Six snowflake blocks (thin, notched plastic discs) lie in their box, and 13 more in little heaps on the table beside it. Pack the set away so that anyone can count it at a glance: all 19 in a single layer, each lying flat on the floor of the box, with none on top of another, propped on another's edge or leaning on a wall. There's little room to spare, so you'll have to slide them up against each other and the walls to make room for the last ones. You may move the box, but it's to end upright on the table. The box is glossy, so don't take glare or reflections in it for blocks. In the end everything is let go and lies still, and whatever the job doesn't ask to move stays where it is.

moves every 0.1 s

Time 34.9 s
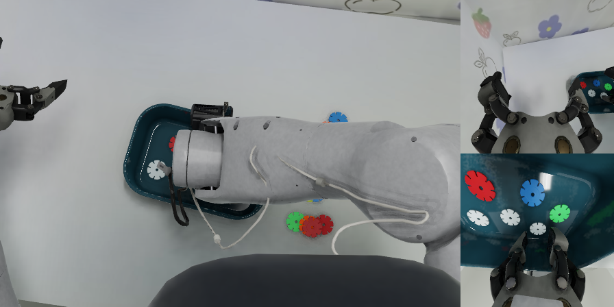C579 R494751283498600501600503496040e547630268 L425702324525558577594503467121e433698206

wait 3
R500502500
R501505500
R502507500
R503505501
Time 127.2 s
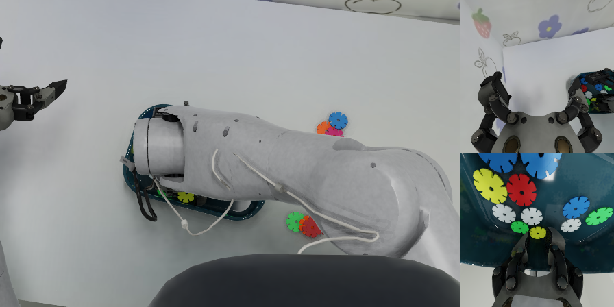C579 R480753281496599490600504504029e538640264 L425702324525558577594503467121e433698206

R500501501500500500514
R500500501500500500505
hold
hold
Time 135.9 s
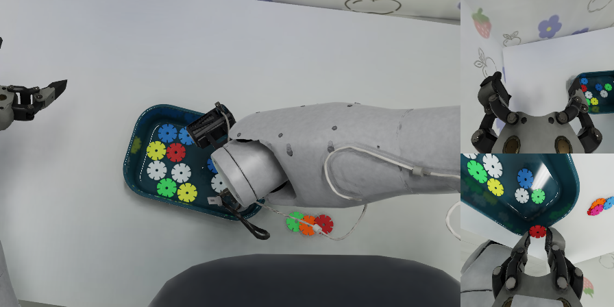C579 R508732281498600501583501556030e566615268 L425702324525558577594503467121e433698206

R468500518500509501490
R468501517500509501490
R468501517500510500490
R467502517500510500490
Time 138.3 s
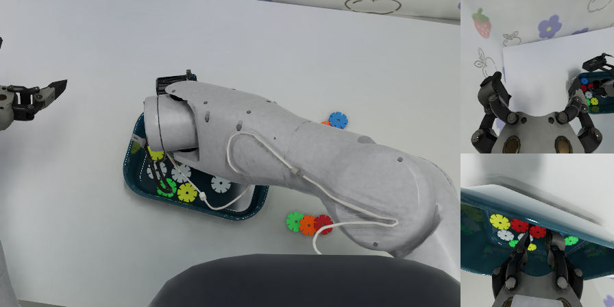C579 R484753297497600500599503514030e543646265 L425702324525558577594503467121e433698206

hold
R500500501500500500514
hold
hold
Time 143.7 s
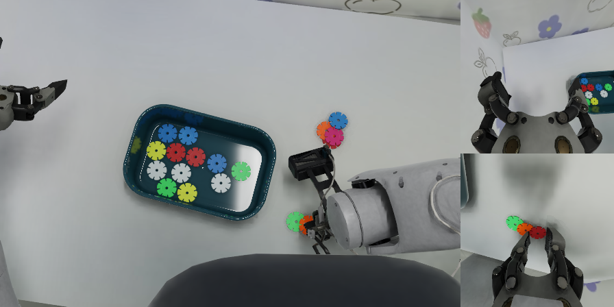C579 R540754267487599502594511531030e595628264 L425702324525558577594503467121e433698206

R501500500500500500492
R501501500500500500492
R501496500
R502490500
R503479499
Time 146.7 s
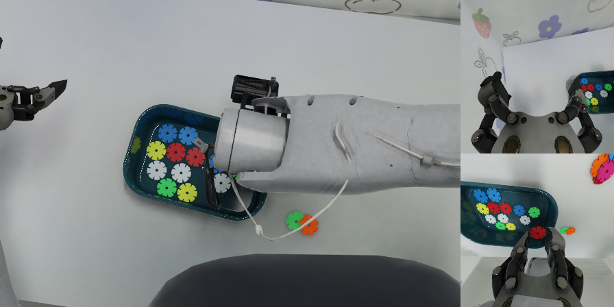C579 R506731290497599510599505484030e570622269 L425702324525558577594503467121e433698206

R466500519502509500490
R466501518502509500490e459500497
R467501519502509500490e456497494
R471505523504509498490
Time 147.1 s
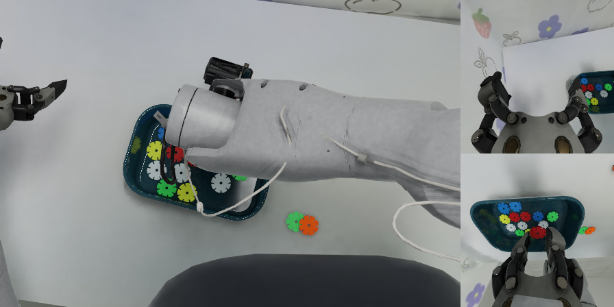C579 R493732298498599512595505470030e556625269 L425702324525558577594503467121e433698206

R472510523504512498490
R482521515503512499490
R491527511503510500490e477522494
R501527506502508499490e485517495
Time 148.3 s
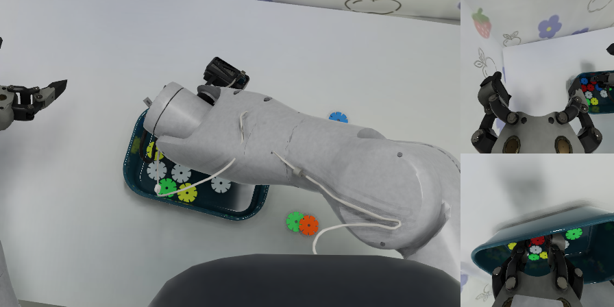C579 R489750305504598517586506448030e543640266 L425702324525558577594503467121e433698206

R502504502
R502505503
R502504502
R501504502
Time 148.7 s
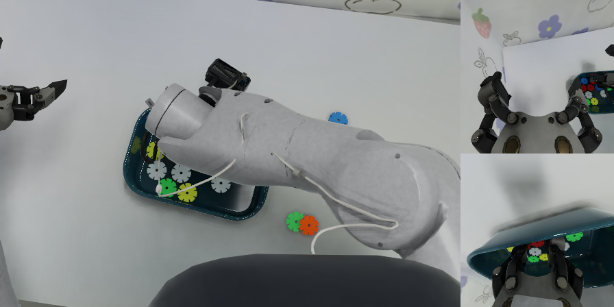C579 R489752305504598517585506448030e543642266 L425702324525558577594503467121e433698206

R501505502
R501504502
R501502502
R500500503
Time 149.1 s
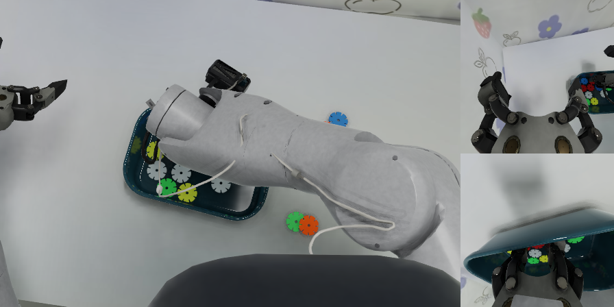C579 R489753306504598517585506448030e543643266 L425702324525558577594503467121e433698206

R501500502
hold
R501500502
R501500502
R501500502
R501500502
R501500502
R501500502
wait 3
R500500501500501500514
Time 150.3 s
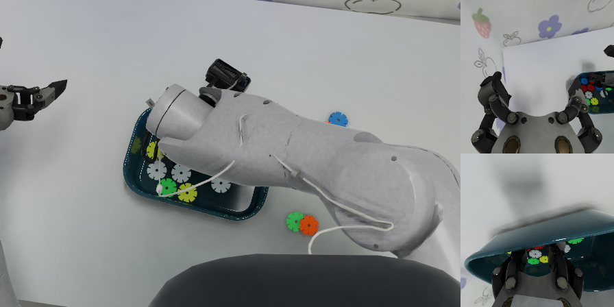C579 R490753306504598517585506448031e542643265 L425702324525558577594503467121e433698206

hold
hold
R500500499500500500492
R500493498500499500491
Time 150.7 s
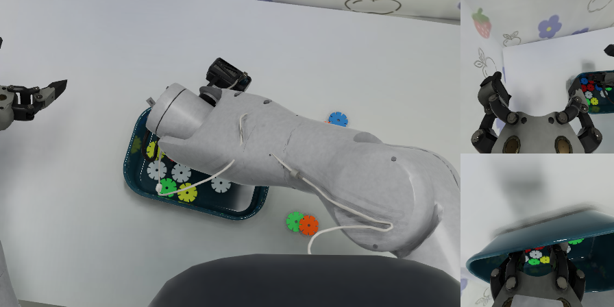C579 R490753306504598518585506448037e543642266 L425702324525558577594503467121e433698206

R499488498500499500494
R498471498499495500506
R497459496498490501506
R503455493498487501500
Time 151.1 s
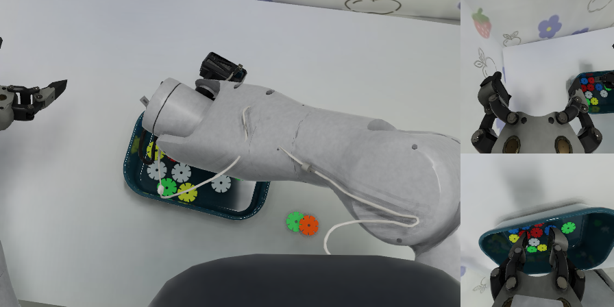C579 R489741304502599516590505456039e546633267 L425702324525558577594503467121e433698206

R512458488497485501500
R521472483498486501500
R526484482499488501500
R529493478498490501500e520471499
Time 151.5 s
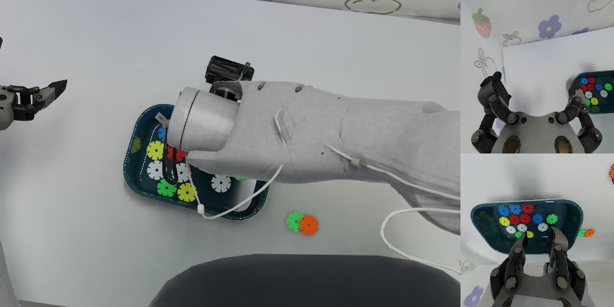C579 R496732296497599513596506474039e556620268 L425702324525558577594503467121e433698206

R530497480498491501500e516472497
R534498481499490499500
R533499480498490499500
R531499479498491500500
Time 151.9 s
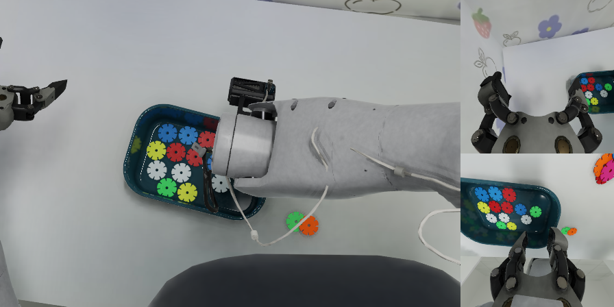C579 R508732288495599511599506488039e563611267 L425702324525558577594503467121e433698206

R530499479498491501500
R530499478498491501500e519484495
R531499479498491501500e519485495
R532499479499491500500
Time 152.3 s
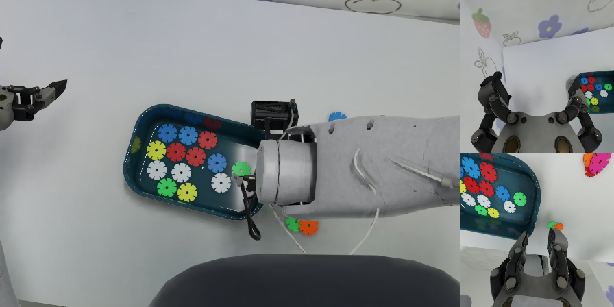C579 R519732279492599508600508502039e571606265 L425702324525558577594503467121e433698206

R531500479499491500500
R529505479498490501500
R529509479498490501500
R525515482499491501500e517507501
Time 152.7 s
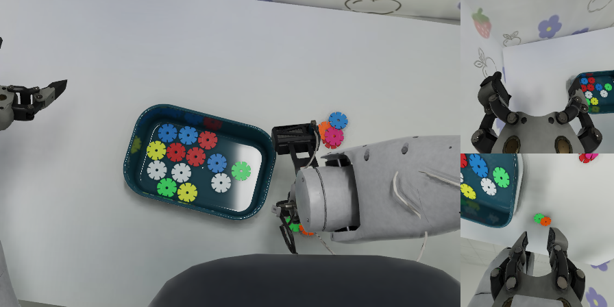C579 R529734271490599506598509517039e577604264 L425702324525558577594503467121e433698206

R519519486499491501500e512513503
R511520489498493501500
R507520492498495500500
R504517496499496500500
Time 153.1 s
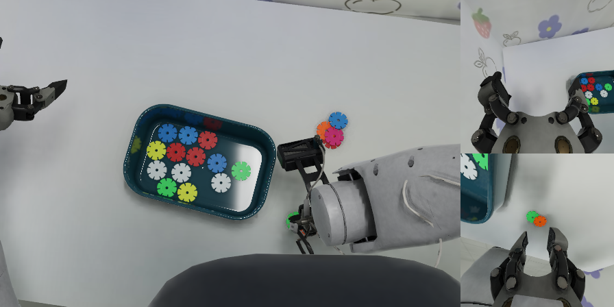C579 R533742268488599504596511526039e579609265 L425702324525558577594503467121e433698206

R503515496499497500500
R502512498
R502510498500498501500
R502508499
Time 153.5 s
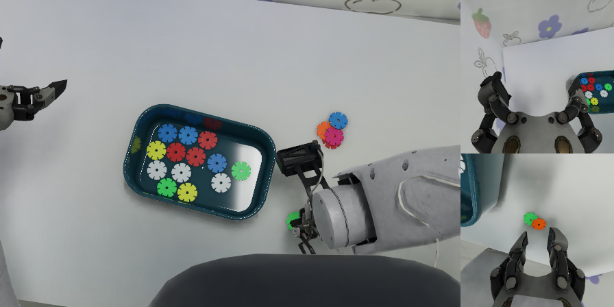C579 R534746267487599503595512529039e578613267 L425702324525558577594503467121e433698206

R502507498
R501504500
R500504499500499500500
R500506499
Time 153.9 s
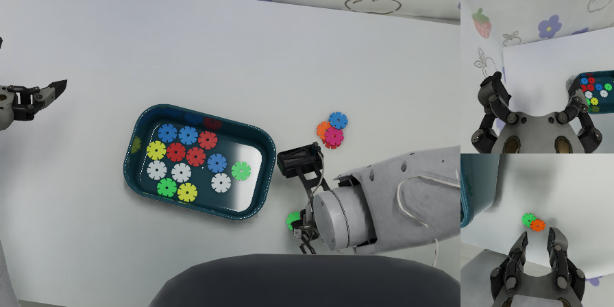C579 R534748267487599503595512530039e578614267 L425702324525558577594503467121e433698206

R500507499
R501506500499499500500
R501504500e504505501
Re505504500
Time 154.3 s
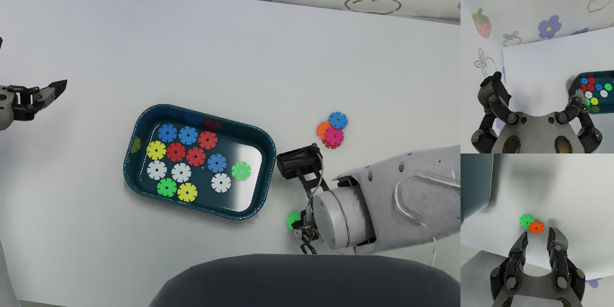C579 R535750266487599503594511531039e578616268 L425702324525558577594503467121e433698206

hold
R498499500
R498499500
hold
hold
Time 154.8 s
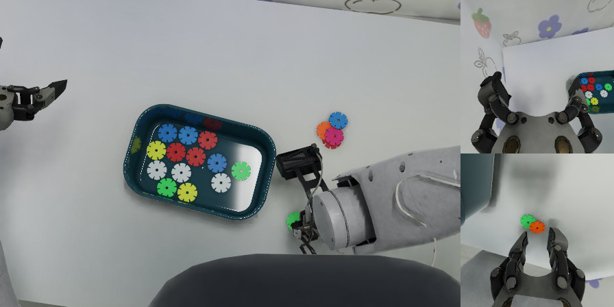C579 R534750266487599502594512531039e578617268 L425702324525558577594503467121e433698206

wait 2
R499505500
R498510500
R498511499
R499510499
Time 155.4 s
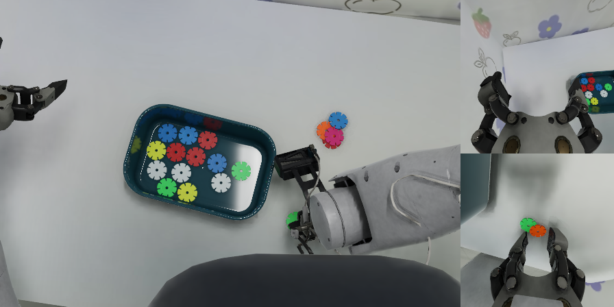C579 R534753267487599502594512530039e578619268 L425702324525558577594503467121e433698206

R500506499500500500482
R501503499500500500482
R501501500500500500488
R501501500500500500492
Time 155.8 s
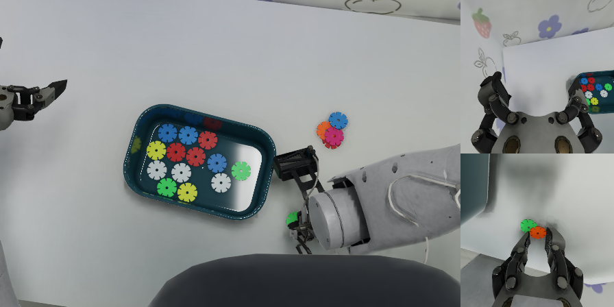C579 R533754266486599502594512530030e577620268 L425702324525558577594503467121e433698206

R502501500500500499492
R502501500500500499492
R502496499
R503491499
R503480499
R503472499
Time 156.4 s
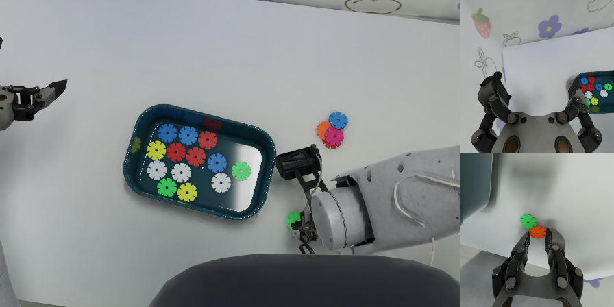C579 R535749266487599502595511530030e578617268 L425702324525558577594503467121e433698206

R501480500e512485495
R500493500e509497498
hold
R500500498
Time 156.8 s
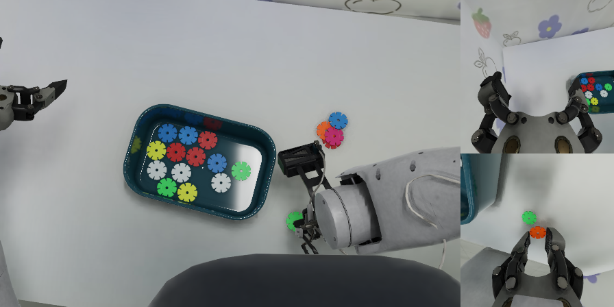C579 R535746267487599503595511530030e581613266 L425702324525558577594503467121e433698206

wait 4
R498494499
R497488500
R491475504500503500490
R486465507500505499490
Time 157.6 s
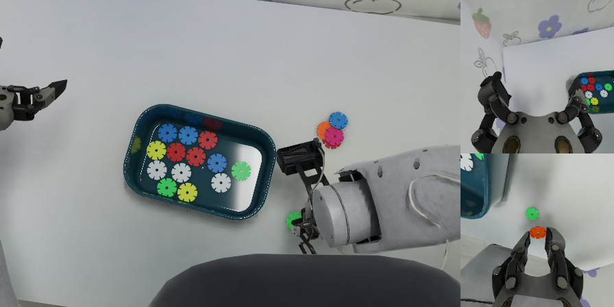C579 R533739267488599502596511527030e581610265 L425702324525558577594503467121e433698206

R476469511500505499490
R471479513500505499490e494497500
R467490515500504499490e489508505
R465496514500504500490
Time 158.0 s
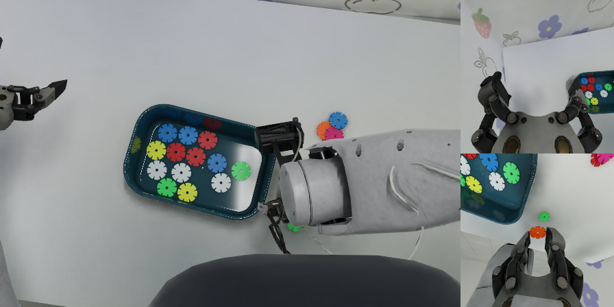C579 R522732272490600502597509520030e578608265 L425702324525558577594503467121e433698206

R466499513500504500490
R466500513500504499490
R466501513500504499490
R465501513500504499490
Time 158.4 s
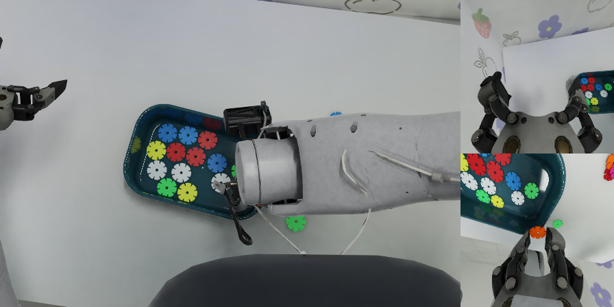C579 R509731278492600502599508514030e568612267 L425702324525558577594503467121e433698206

R466501513499504499490
R465500513499503499490
R465502513500504499490e465507497
R465503513500504499490e465508496
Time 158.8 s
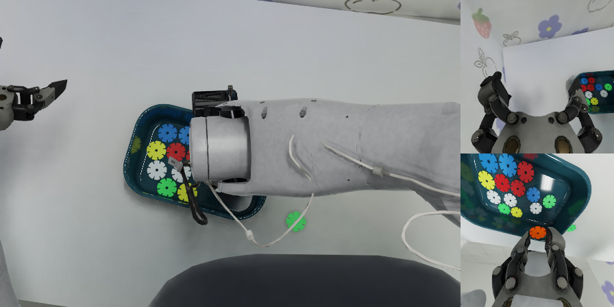C579 R496731284493600501599507508030e557616268 L425702324525558577594503467121e433698206

R470510512500504498490
R472516512500505498490
R481524506500505499490
R489527503500504499490
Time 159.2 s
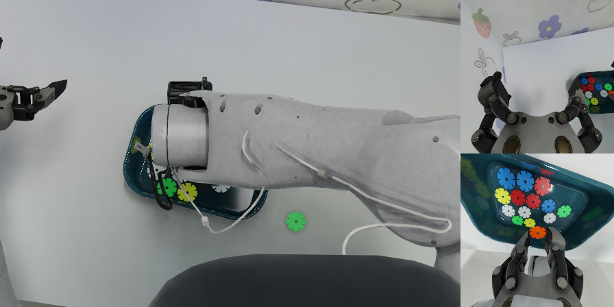C579 R487738288495600502600505502030e547624267 L425702324525558577594503467121e433698206

R497526500499504498490
R499522500500503499490
R500519500
R501516499500501499490
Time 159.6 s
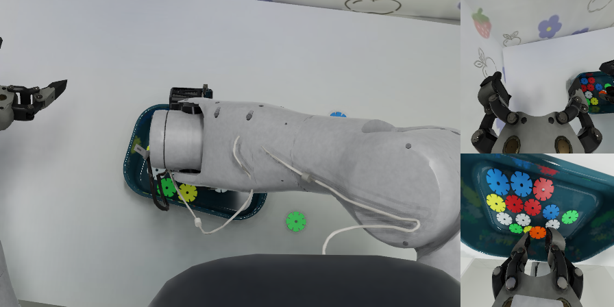C579 R486746288496600501600504498030e544631267 L425702324525558577594503467121e433698206

R501513500
R501511501500501499490
R501510501
R501509500
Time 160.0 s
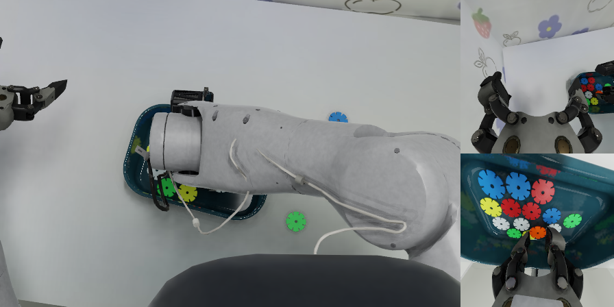C579 R486750288497600501600503497030e543634266 L425702324525558577594503467121e433698206

R501506500
R500505501500501500490
R500506501
R501507500
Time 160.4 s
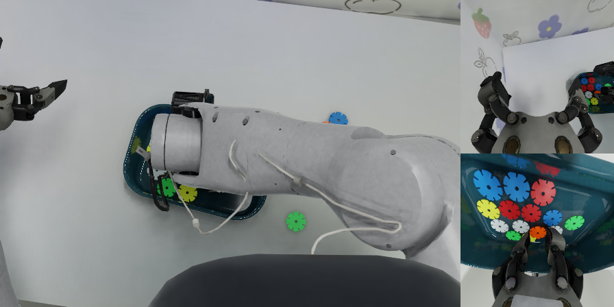C579 R486752288497600501600503496030e543636266 L425702324525558577594503467121e433698206

R501507500
R501505501
R501502501
hold
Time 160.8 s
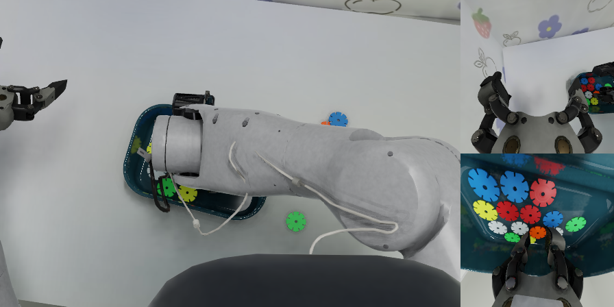C579 R486753288497600501600503496030e542637266 L425702324525558577594503467121e433698206

hold
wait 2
R500501501500500500514
hold
hold
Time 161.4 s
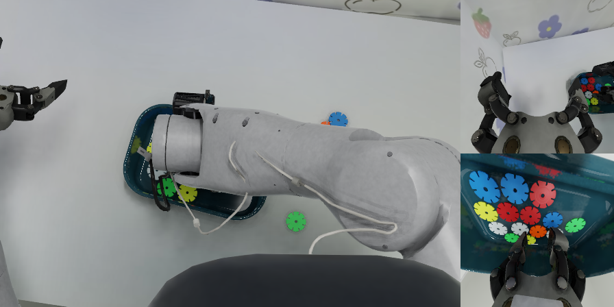C579 R486753289497600501600503496041e542636266 L425702324525558577594503467121e433698206

R500500500500500500492
R500493500500500500491
R500487500500500500494
R499469500500500500506
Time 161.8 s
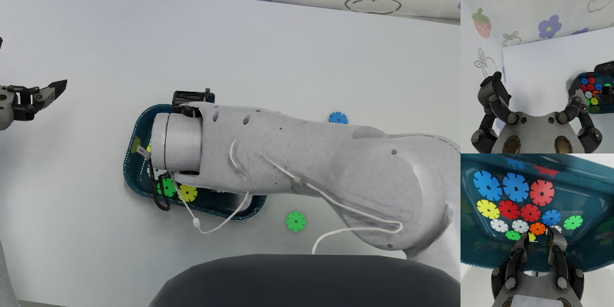C579 R487749288497600501600503496035e544633267 L425702324525558577594503467121e433698206

R500456500500500500507
R508454498e522465505
R519460493e527465504
R527475488
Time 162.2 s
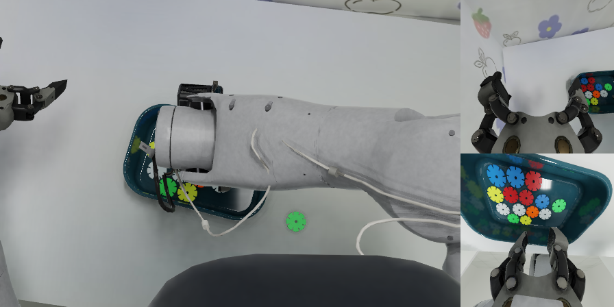C579 R491734286497600501600503496040e551621268 L425702324525558577594503467121e433698206

R531486488
R534495485
R535497485e518477497
R536499485e514476495
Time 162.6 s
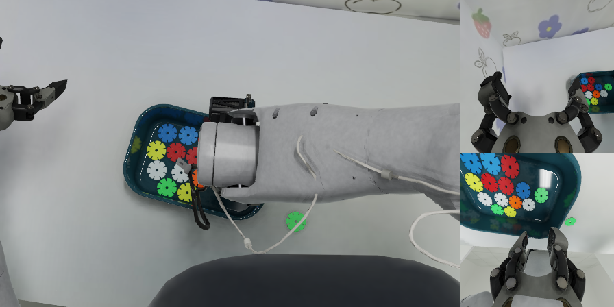C579 R503732280496600501600504496040e561613268 L425702324525558577594503467121e433698206

R538499488
R536499486
R536499485
R535502485
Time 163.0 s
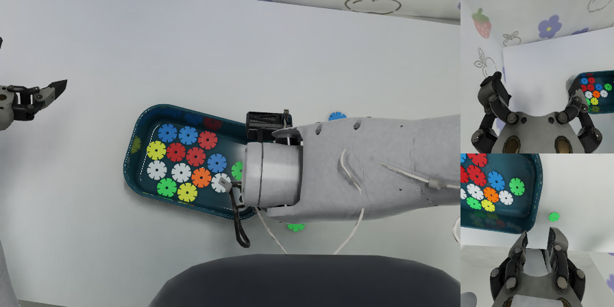C579 R517732274497600501600503497040e568608266 L425702324525558577594503467121e433698206

R535505485e519492496
R529512487e513500499
R525519490
R514522492
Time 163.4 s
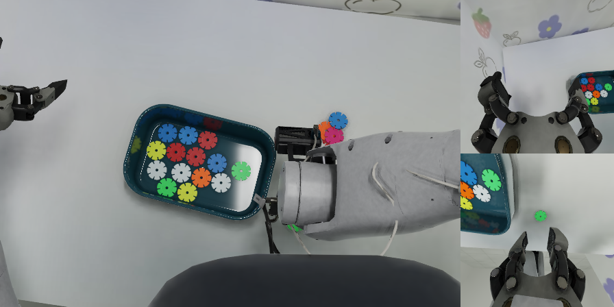C579 R527737269497600502600503497040e573608266 L425702324525558577594503467121e433698206

R507523494
R501520498
R501517499
R500514499
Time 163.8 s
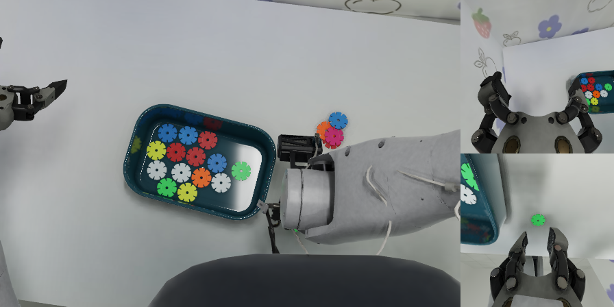C579 R528745268497600501600503496040e573614268 L425702324525558577594503467121e433698206

R500512500
R500510500
R500508500
R500505500e503507501
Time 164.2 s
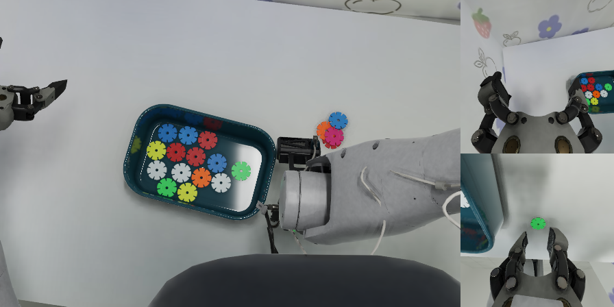C579 R528748268497600501600503497040e572617269 L425702324525558577594503467121e433698206

R500504500e504507501
R499505500
R499504500
R499504500
